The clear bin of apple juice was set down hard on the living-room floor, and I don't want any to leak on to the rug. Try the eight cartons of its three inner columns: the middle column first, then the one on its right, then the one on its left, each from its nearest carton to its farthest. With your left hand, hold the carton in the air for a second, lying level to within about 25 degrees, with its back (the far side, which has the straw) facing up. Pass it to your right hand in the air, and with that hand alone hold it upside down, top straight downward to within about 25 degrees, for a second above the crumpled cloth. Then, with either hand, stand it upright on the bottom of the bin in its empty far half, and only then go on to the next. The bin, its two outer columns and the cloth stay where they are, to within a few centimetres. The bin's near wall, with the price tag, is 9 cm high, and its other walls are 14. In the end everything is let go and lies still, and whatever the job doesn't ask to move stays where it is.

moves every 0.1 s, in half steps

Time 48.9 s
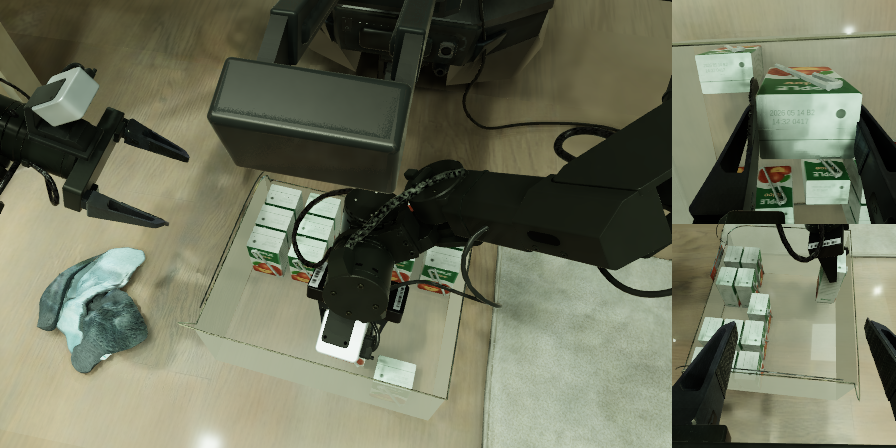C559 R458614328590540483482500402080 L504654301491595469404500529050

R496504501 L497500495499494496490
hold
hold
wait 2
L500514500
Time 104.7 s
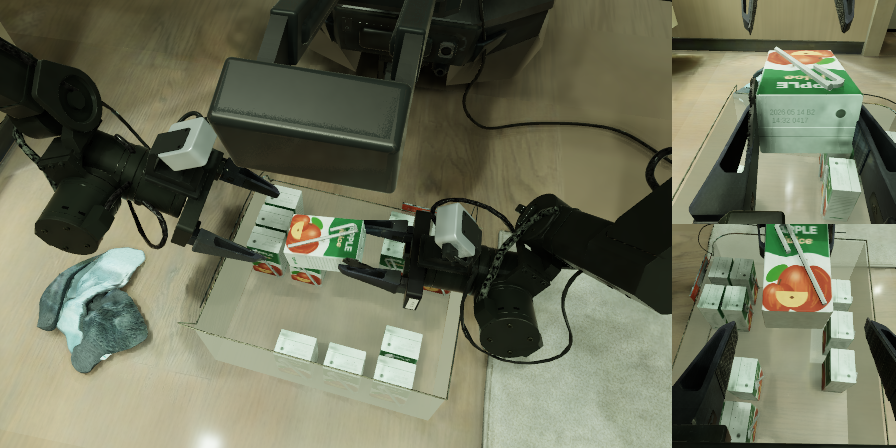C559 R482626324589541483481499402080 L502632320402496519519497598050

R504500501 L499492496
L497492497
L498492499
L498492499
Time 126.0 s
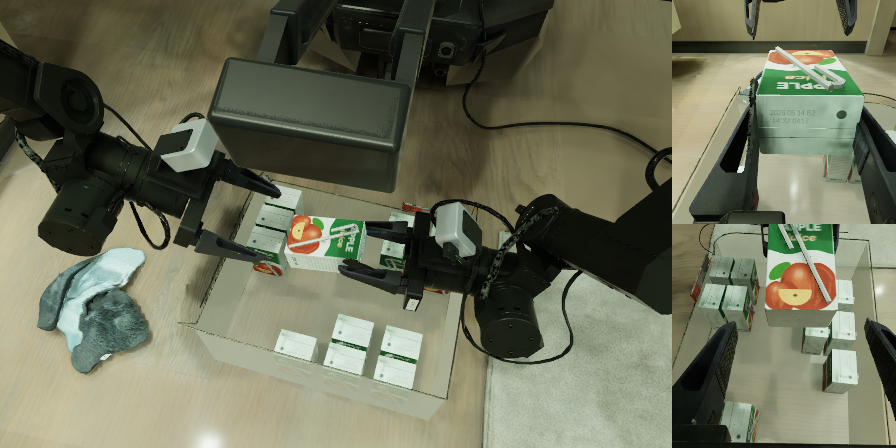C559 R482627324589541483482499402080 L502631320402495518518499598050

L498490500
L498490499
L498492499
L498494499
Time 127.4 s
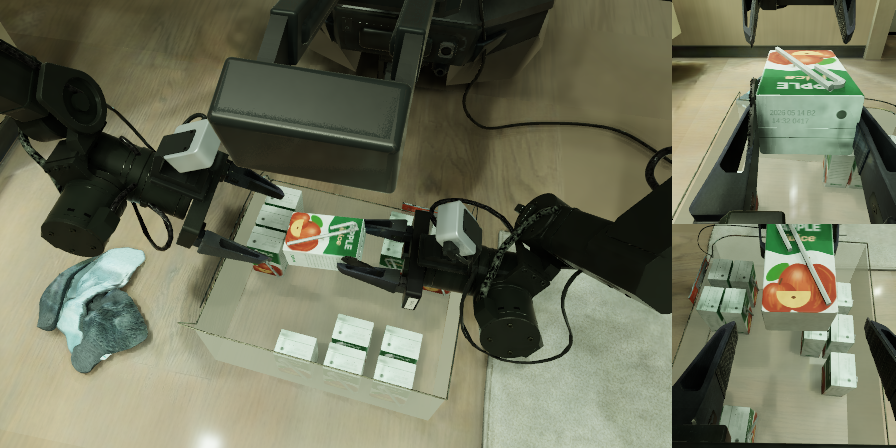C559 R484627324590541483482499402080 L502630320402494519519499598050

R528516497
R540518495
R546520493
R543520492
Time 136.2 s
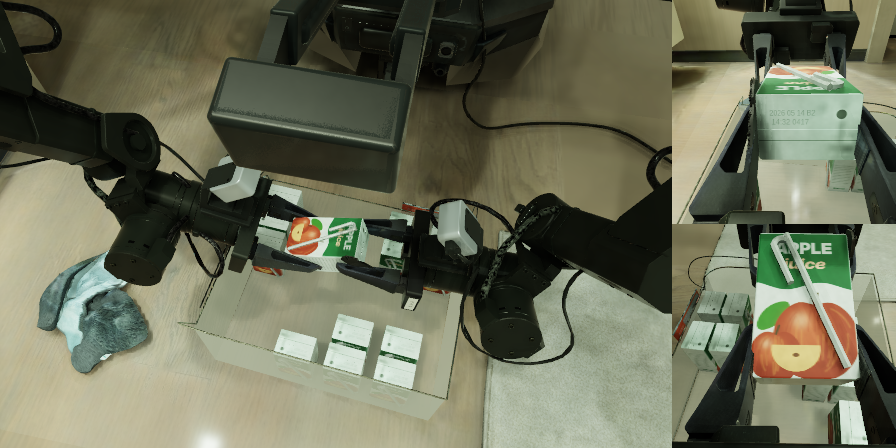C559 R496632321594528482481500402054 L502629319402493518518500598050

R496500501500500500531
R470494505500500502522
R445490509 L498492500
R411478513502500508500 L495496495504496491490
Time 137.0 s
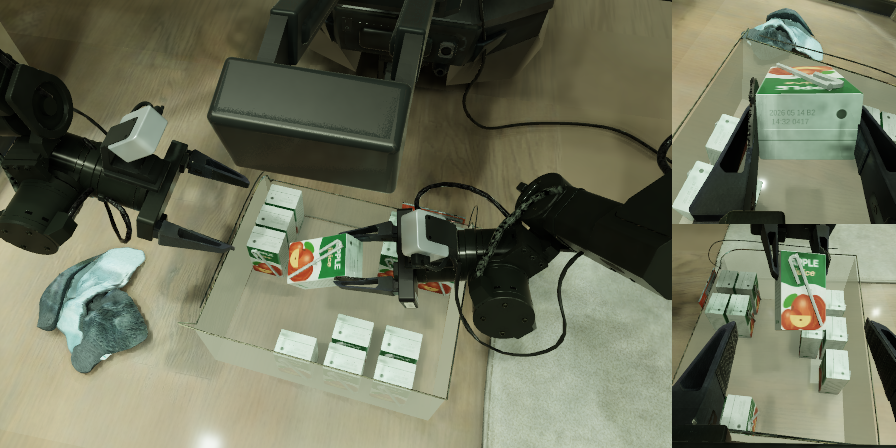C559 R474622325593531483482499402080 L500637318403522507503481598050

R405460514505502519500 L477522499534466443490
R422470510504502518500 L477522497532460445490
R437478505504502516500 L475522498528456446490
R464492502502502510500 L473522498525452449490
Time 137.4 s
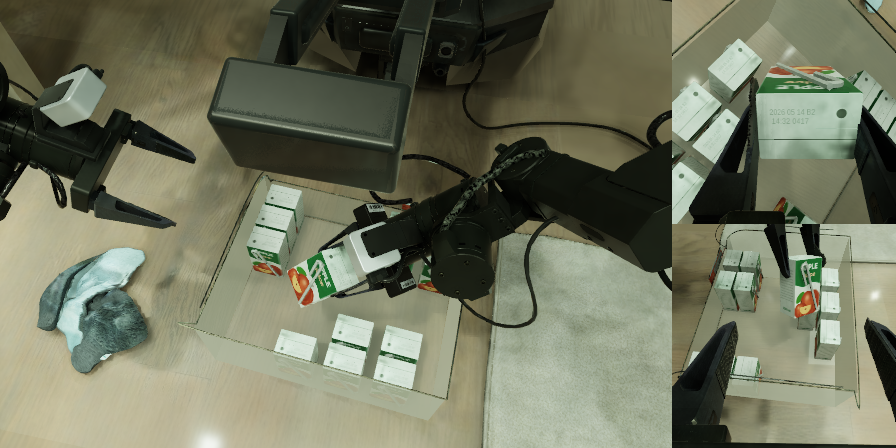C559 R459614328590539483482499402080 L497644317426566488457467584050

R484502500503502505500 L470524497523450449490
R494504501 L469528499518446453490
R496504501 L469526497514442454490
R496504501 L469528497508440455490
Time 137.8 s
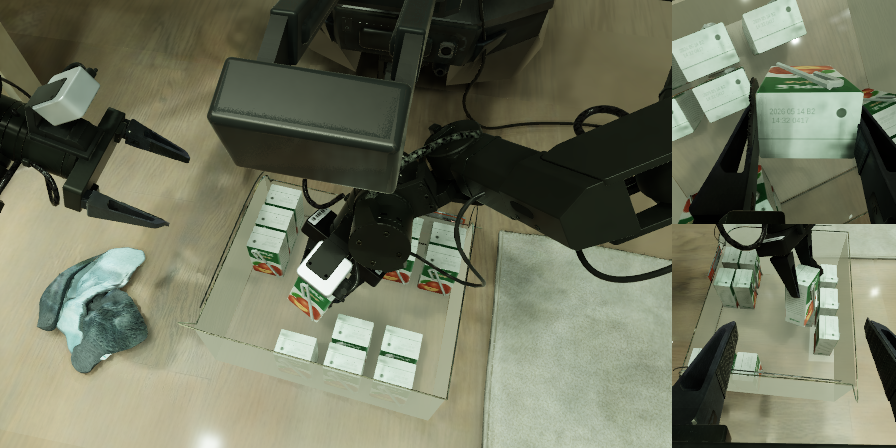C559 R458614328590540483481499402080 L494651316463589474418481554050

R496504501 L469528497504440456490
R496504501 L474520496500454467490
R498504500 L479512497501468477490
L488504495499482488490
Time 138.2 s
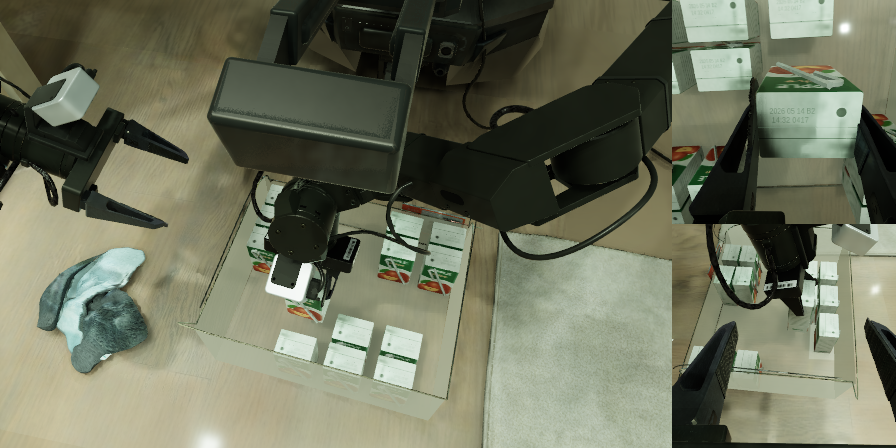C559 R458614328590540483481499402080 L490655317490595469404500529050

L494500493499494496490
L500498498
hold
hold
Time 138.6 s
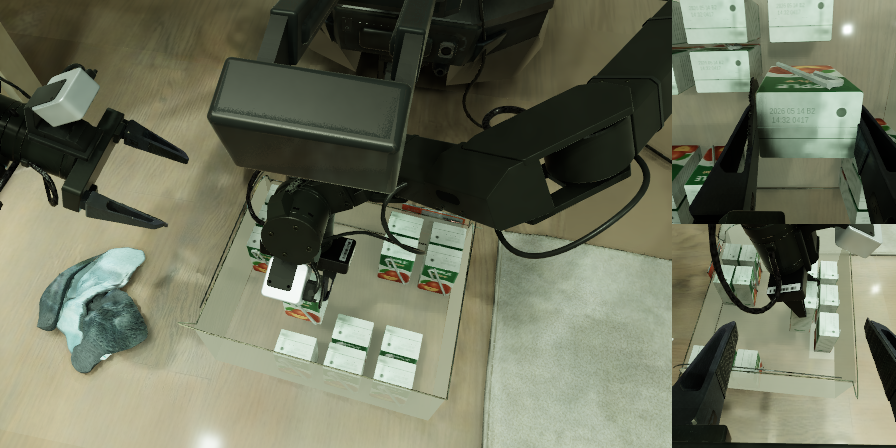C559 R458615328590541483481499402080 L490656316491595469404501528050

L501498498
L500498498
hold
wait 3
L500514498
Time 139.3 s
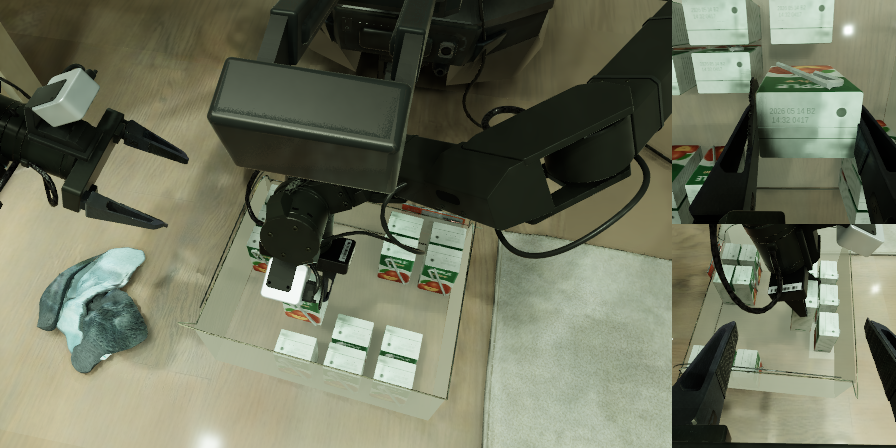C559 R458615327590541483481499402080 L490655316492595469404501528050

L500530498
L501564494498500499490
L503592493
L503596495498500499490
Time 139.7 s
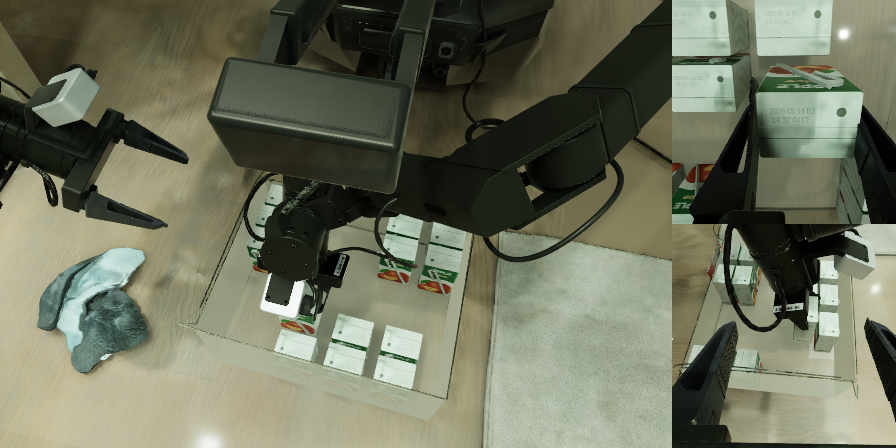C559 R458615327590541483481499402080 L488666315491594468404500527050

L508588492
L506562490
L499540488
L500524490
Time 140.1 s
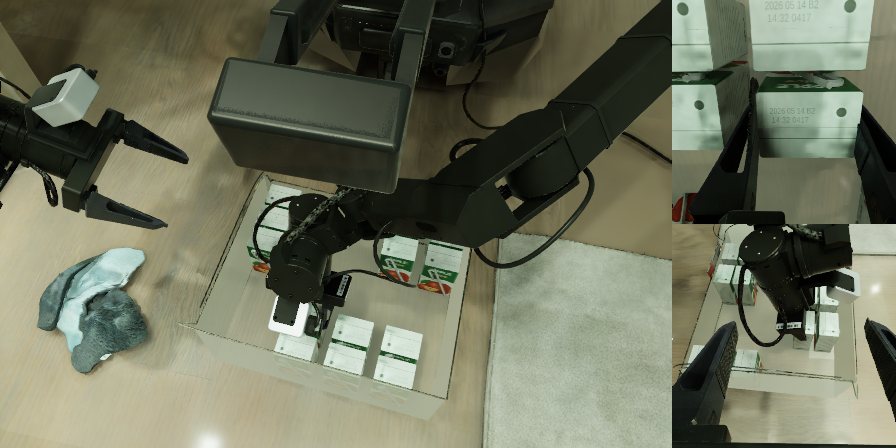C559 R458615327590541483481499402080 L489677314492594468404501527050

L503520493
L505514497
L503510497
L504508499
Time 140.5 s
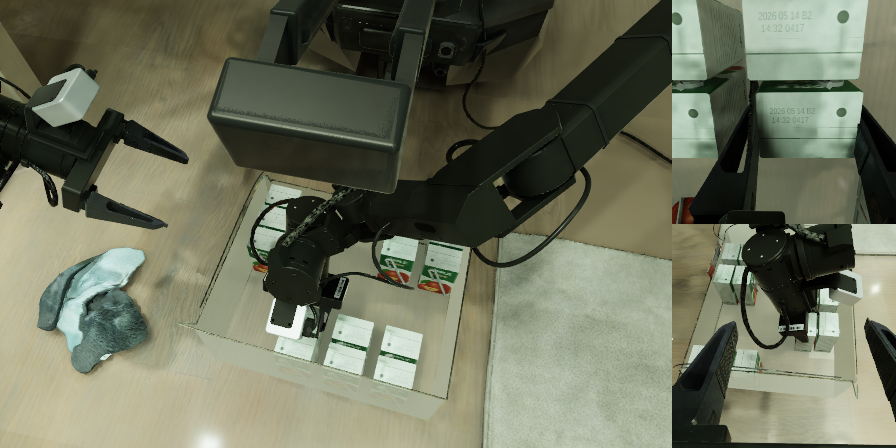C559 R458615327590541483481499402080 L488677314491594467404500527050

L504508499
L504508499
L504508499
L504508499
L504508499
L504506499498500500514
L504504499498500500509
L507488503500502498505
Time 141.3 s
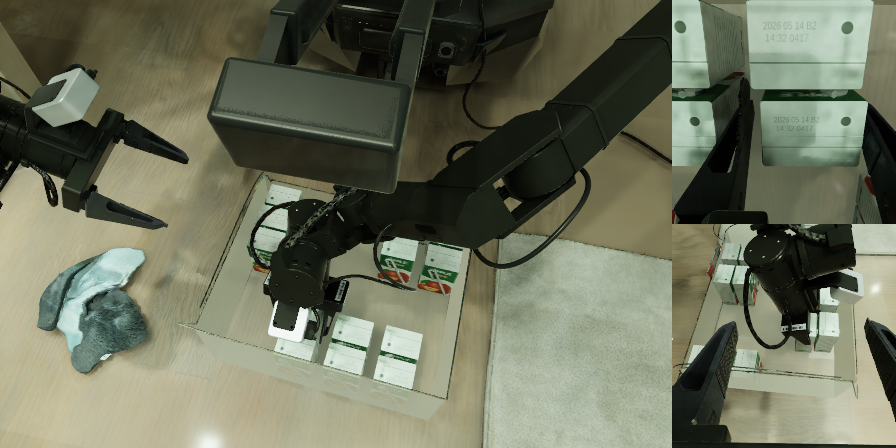C559 R458615327590541483481499402080 L488678313490594466403499526059

L504466507
L507436511
L507410511
L534424541506500499500
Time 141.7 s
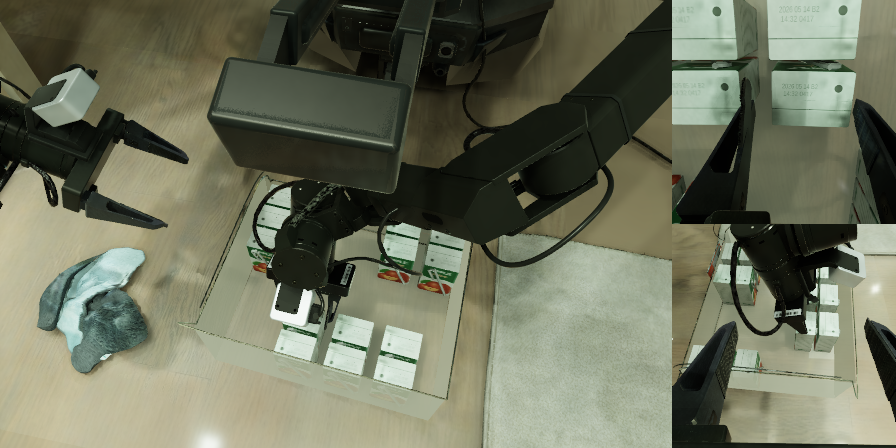C559 R458615327590541483481499402080 L491667315491594467403500526058

L564452569510502498500
L591478598513504495500
L607492612515506492500
L611492614515506492500
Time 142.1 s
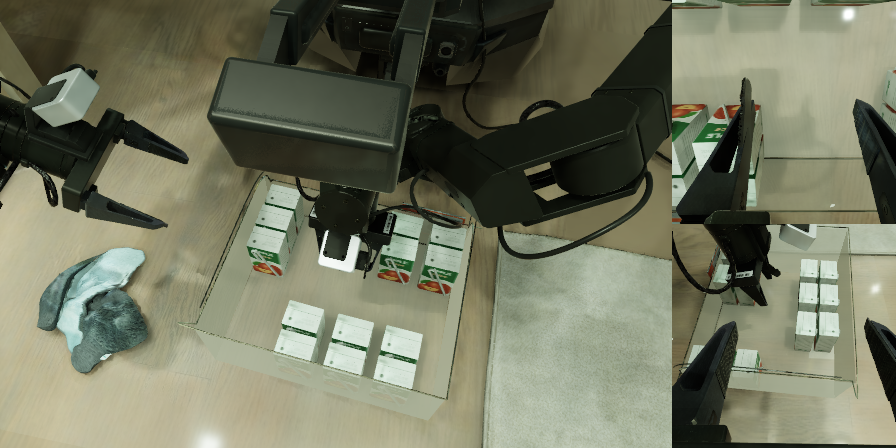C559 R458615327590541483481499402080 L506663333492596475404499527058

L612492609515504492500
L603496597513504495500
L595502591511506495500
L563510559507504494500
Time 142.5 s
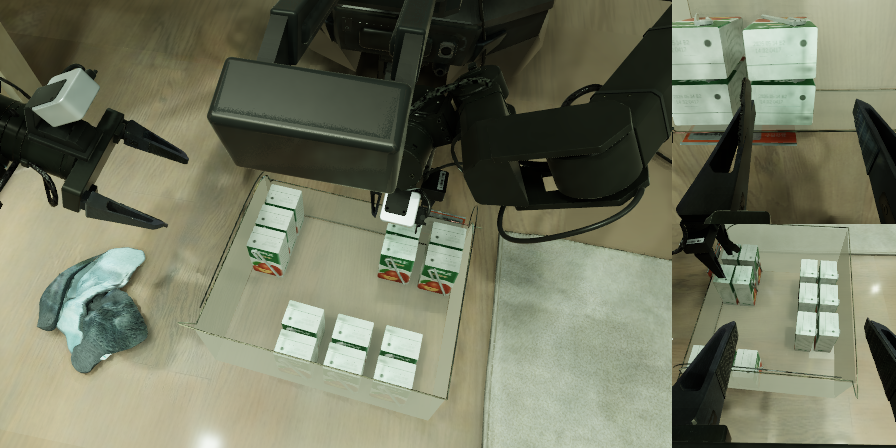C559 R458615327590541483481499402080 L524663350494598482404499528058

L537514536505504495500
L512506509
L506500501
L504498501
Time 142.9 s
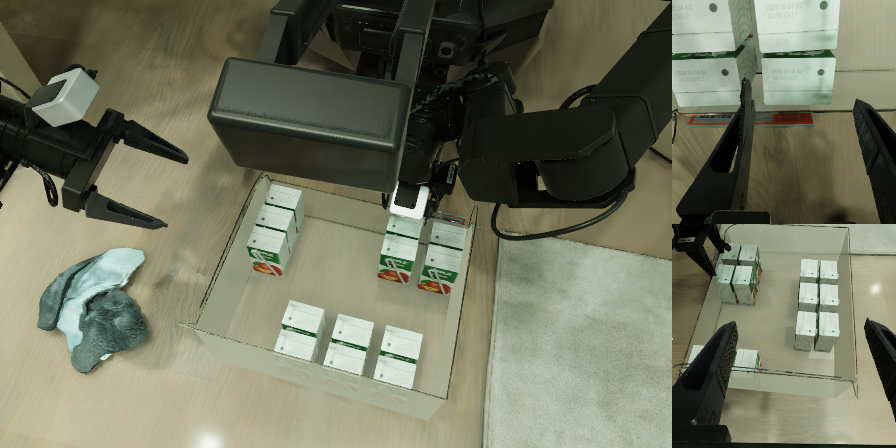C559 R458615327590541483481499402080 L527664353495598483404500529058

hold
hold
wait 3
L500512500506500499500
L503524497510500498500
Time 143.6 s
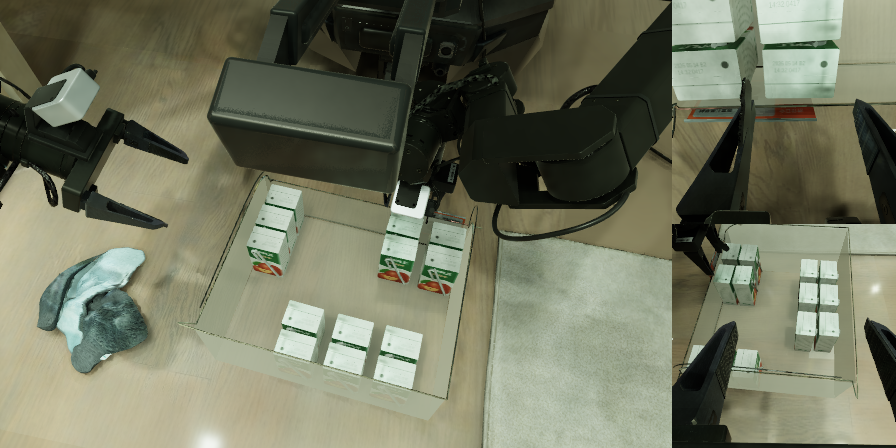C559 R458615327590541483481499402080 L527665354496599486404500530058

L504532491509500496500
L503534487505498497500
L500532492
L501532494
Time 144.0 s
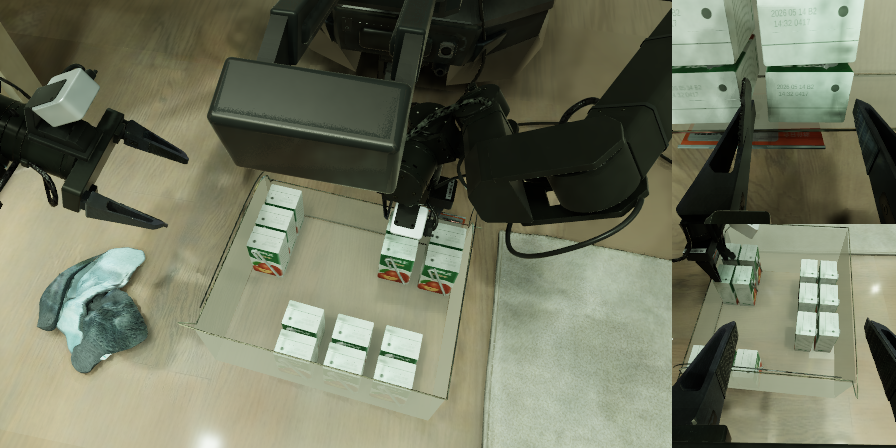C559 R458615327590541483481499402080 L528671352497599489404500528058

L500532500
L500532502
L500528500
L501524498
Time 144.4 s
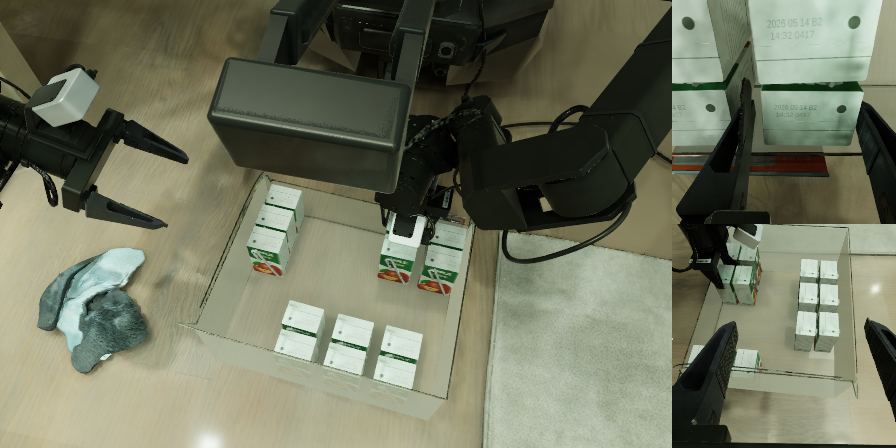C559 R458615327590541483481499402080 L527676352497599489404500527058

L502516500
L502508501
L502504501
hold
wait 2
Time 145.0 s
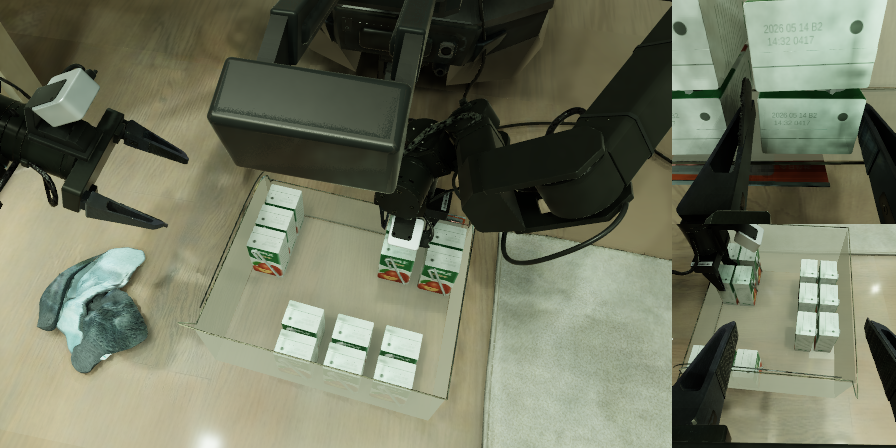C559 R458615327590541483481499402080 L527677352497599490404500528058

hold
hold
L502502500500500500477
L502504500500500500477
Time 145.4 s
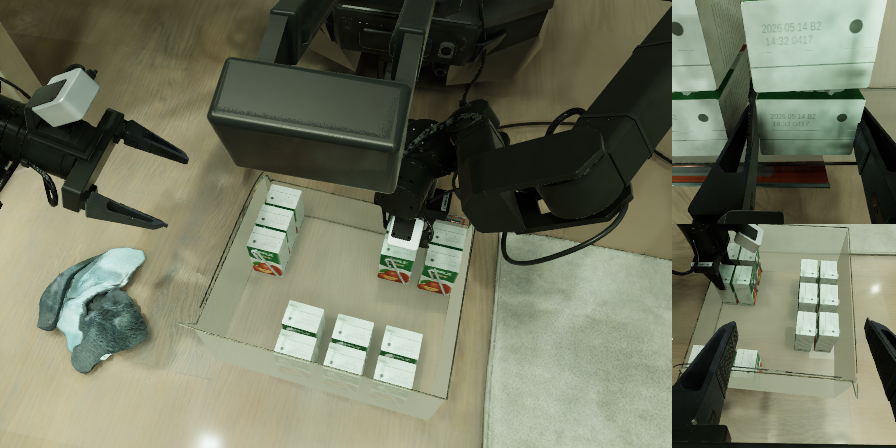C559 R458615327590541483481499402080 L527677352496599490404499528051

L502494500500500500485
L502484500500500500486
L500450498500500500486
L497416497
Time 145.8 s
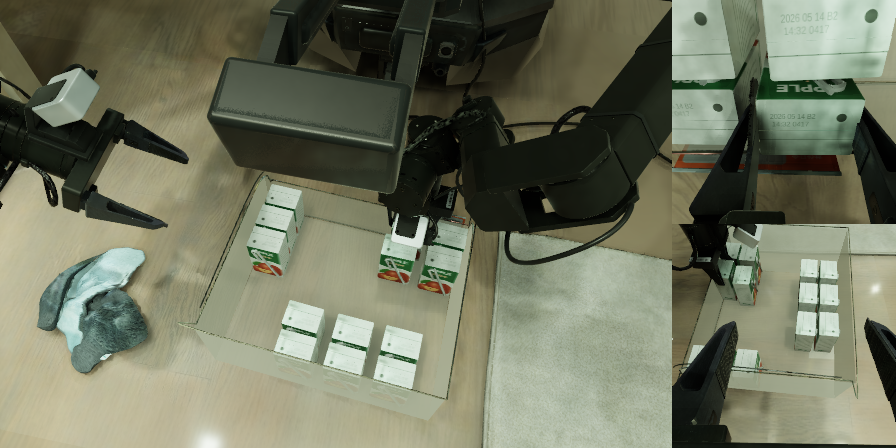C559 R458615327590541483481499402080 L529674352499599490404502529050

L488384495499502506490
L484370493500506510490
L475392483502522526490
L468418470504538542490
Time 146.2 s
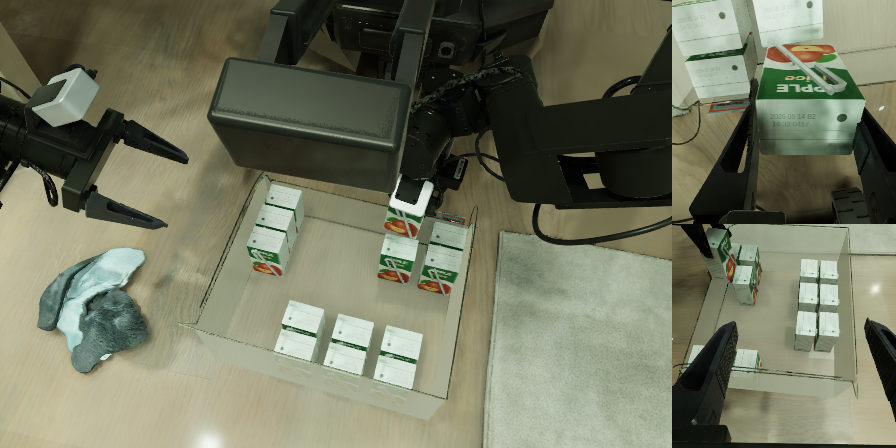C559 R458615327590541483481499402080 L526653350487599492409491541050

L467446456498546552490
L468458450494550555490
L467464448489548558490
L469466446485546559490
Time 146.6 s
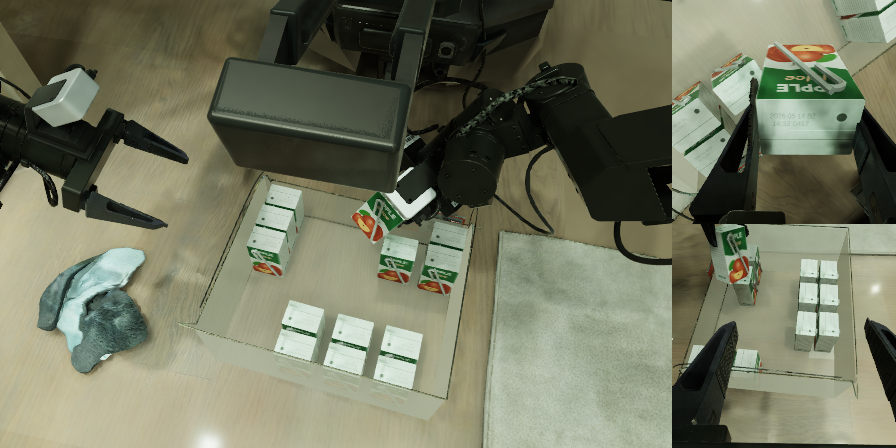C559 R458615327590541483481499402080 L518646342448585501441463571050

R510504500 L468466444479542560490
R520510497 L466464444475540561490
R544516496 L466466442472536562490
R560522494 L465464440468532563490
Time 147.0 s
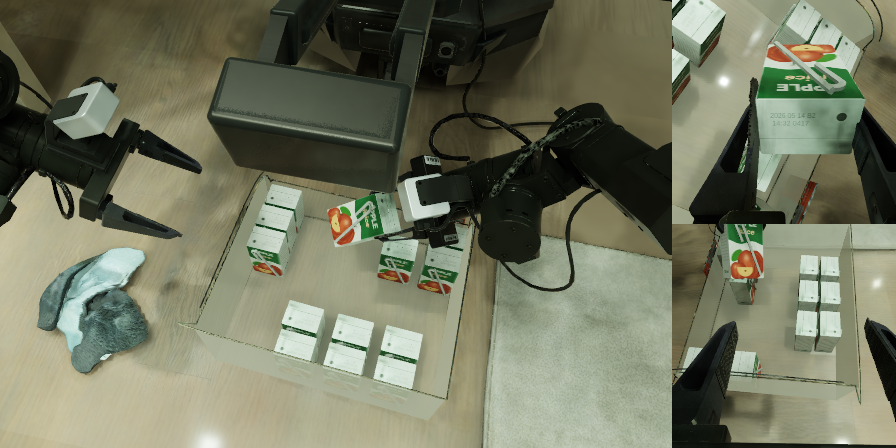C559 R462618326589543482481499402080 L512640334418557511484459590050

R574524493 L465466440464526564490
R577530496 L463464441462522566490
R577530496 L464468445462518565490
R575528497 L466470451462514565490
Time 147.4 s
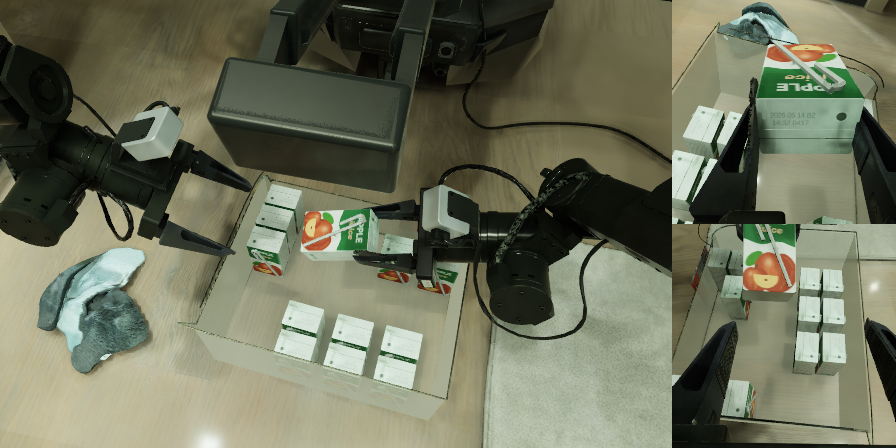C559 R476624324589542482481498402080 L505633324403518516513484598050

R557520497 L473476463472510548490
R541514501 L479482472481506533490
R520508499 L488484484490502519490
R509502502 L492488492496500509490
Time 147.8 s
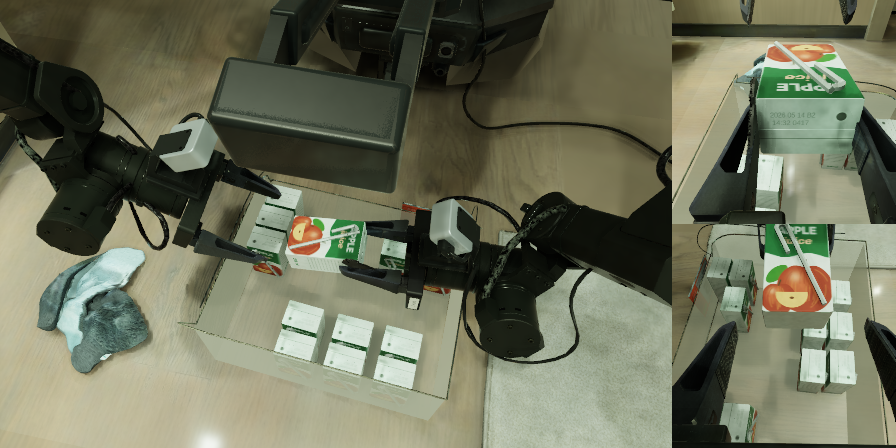C559 R482626324589541482481499402080 L502632320402503519519498598050

L496488499
L496488499
L496488499
L496488499
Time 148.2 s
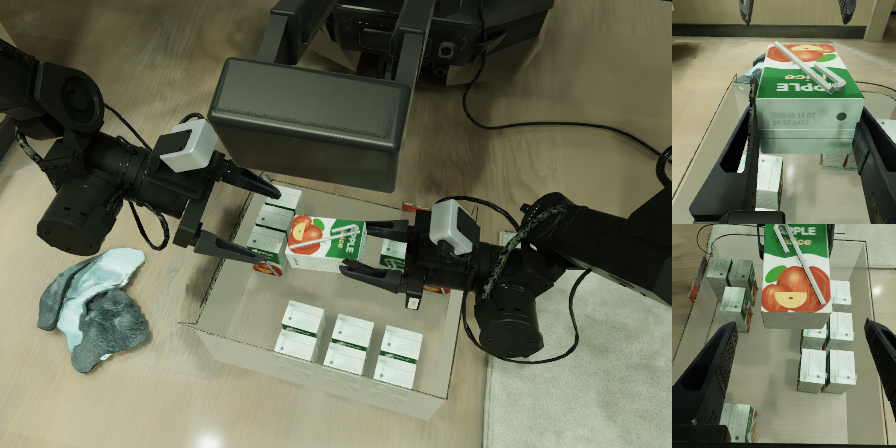C559 R482626324589541482481499402080 L502632320402503519519498598050

L498488499
L498490499
L498494499
L500496498
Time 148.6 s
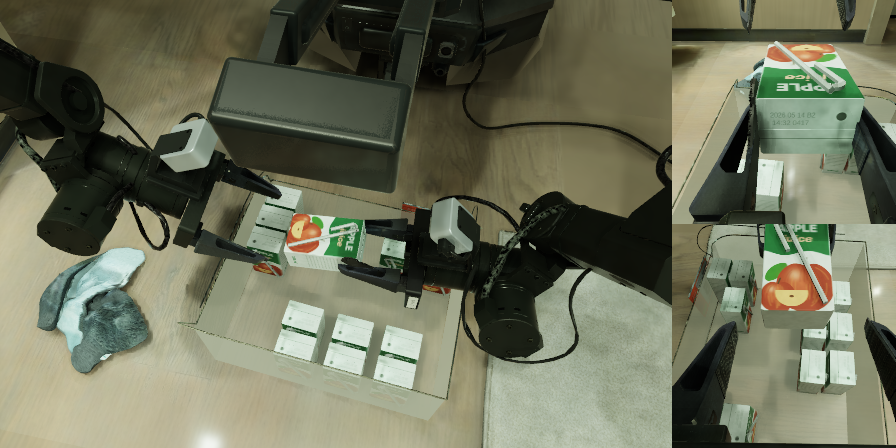C559 R482626324590541482481499402080 L502631320402501519519498598050

hold
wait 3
R504502499
R510504498
R520510497
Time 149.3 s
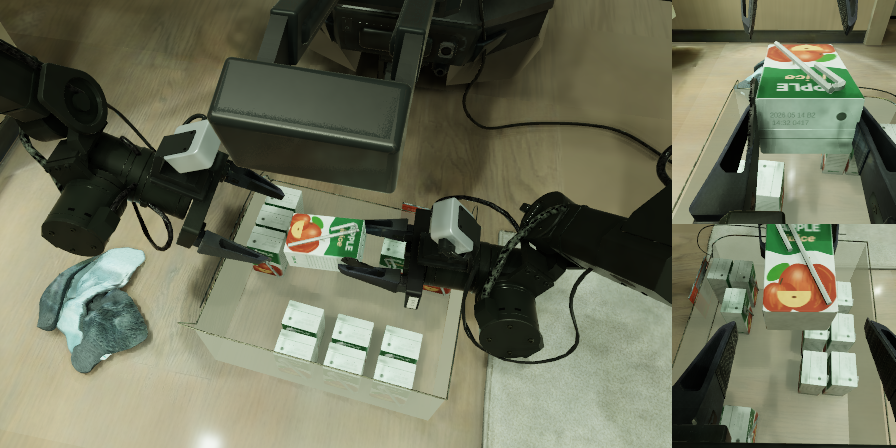C559 R483627324590541483481499402080 L502631320402501519519498598050

R530514497
R540518495
R546520493
R541518492
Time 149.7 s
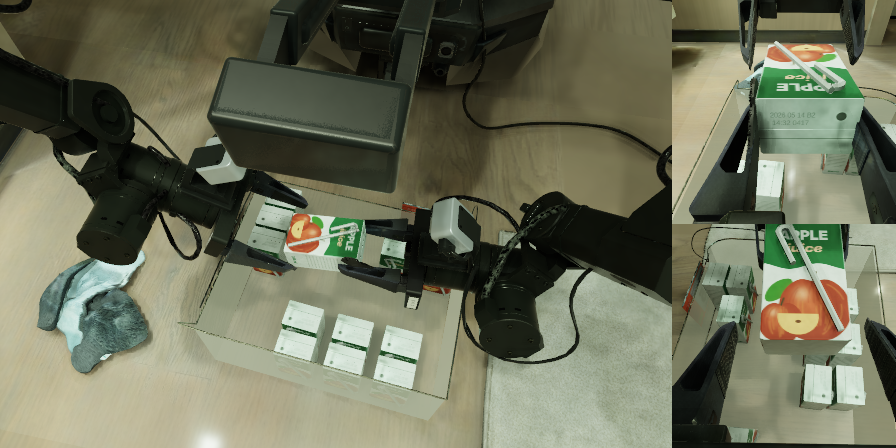C559 R491631323589541483481500402080 L502631320402501519519498598050

R537516493
R525510494
R518508496
R507504496500500498460
